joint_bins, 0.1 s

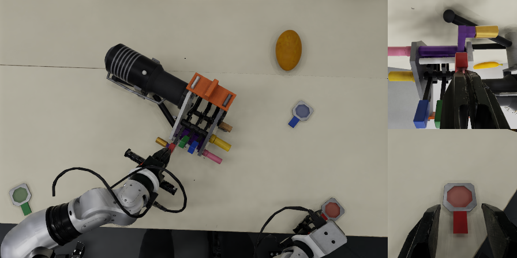R joints 35 -15 6 -42 37 11 -56, 146 -283 39, 56 -66 -50, -76 -65 0, 38. L joints -41 65 -37 -42 82 -40 -49, 277 75 114, 69 -34 -64, 47 88 3, 0. Camera 144 13 840, 25 1 -97, 3 -100 0

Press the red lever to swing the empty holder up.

128 128 128 128 128 128 128 122 128 128 128 128 128 128 128 0
